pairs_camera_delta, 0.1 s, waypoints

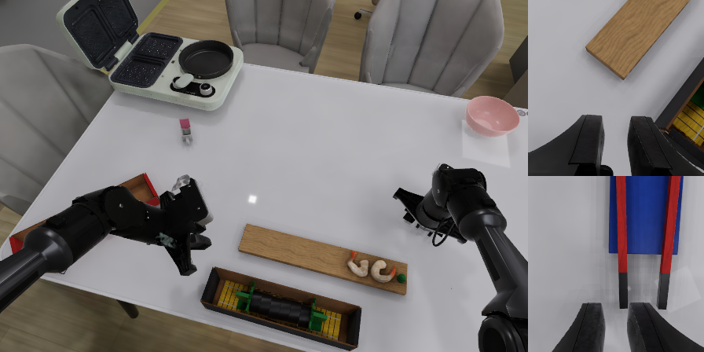R 339 101 724, 15 39 91, 75 56 -36, 13. L -119 112 616, 47 32 82, 36 78 -51, 14. Camera 695, 0 -55 -83

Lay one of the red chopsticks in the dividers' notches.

R: position x=+10 y=-17 z=-14 rotation rx=+3.2 ry=+1.9 rz=-2.5 grip=-1 | L: position x=+0 y=+0 z=+0 rotation rx=-0.1 ry=+0.2 rz=+0.7 grip=-1
